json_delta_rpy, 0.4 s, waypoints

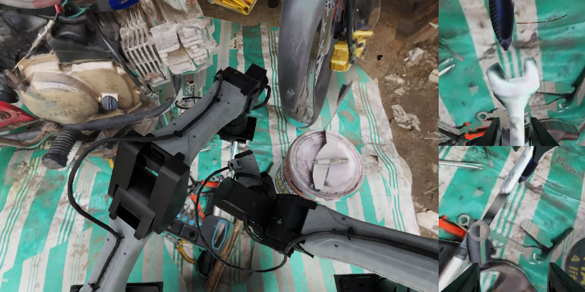R 266 -2 160, 60 7 -80, 29 -95 14, 51. L 397 14 134, 0 -7 -100, -26 -96 7, 23. Camera 133 76 715, 39 -2 -92, -3 -100 1

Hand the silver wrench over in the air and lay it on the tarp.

{"right": {"position": {"x": 16.2, "y": 38.5, "z": -20.8}, "rotation": {"roll": 6.5, "pitch": -10.3, "yaw": -23.8}, "grip": 0.64}, "left": {"position": {"x": -2.2, "y": 4.6, "z": -11.8}, "rotation": {"roll": 1.9, "pitch": 0.9, "yaw": 3.6}, "grip": 0.00}}
